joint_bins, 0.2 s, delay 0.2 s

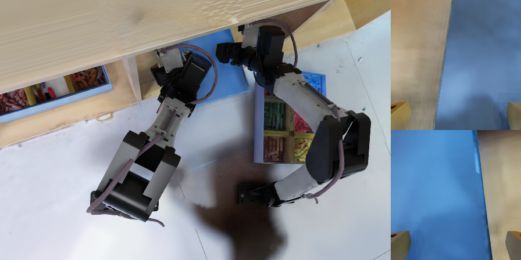R joints 11 112 68 -2 -11 6, 487 -102 54, 63 33 -71, 24 -94 -22, 75. L joints -28 105 55 2 -29 -45, 427 92 53, 75 15 -64, 37 -90 22, 76. Camera 137 154 784, 10 -18 -98, -2 -98 18

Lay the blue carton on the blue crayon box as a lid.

128 134 133 130 125 131 207 131 133 132 132 133 127 206
